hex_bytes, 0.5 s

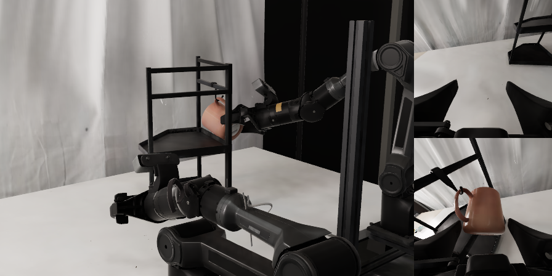R 73 307 1401, -87 29 40, 49 40 78, 100. L -134 381 964, -56 39 73, 83 15 54, 100. Camera 520, 0 24 97, 100 0 0

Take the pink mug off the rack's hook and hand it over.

7F48128578057F07F756F800800800800800800000
